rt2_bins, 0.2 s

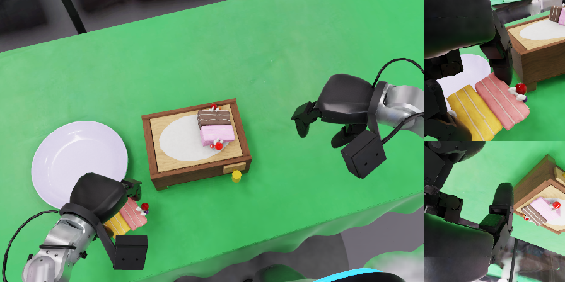R 262 -210 176, -1 12 -99, 59 80 9, 44, tips 13 54 133, 12 106 128, -32 41 64. L 273 162 76, -1 -8 -100, -61 79 -6, 66, tips -1 -44 124, 1 -120 133, -39 -44 57. Camera 72 59 771, 38 -13 -92, -34 -94 0

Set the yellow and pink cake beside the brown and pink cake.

0 128 128 128 128 128 128 122 128 128 128 128 128 128 128 128 128 136 117 151 129 127 150 143 128 128 128 128 128 128 128 128 128
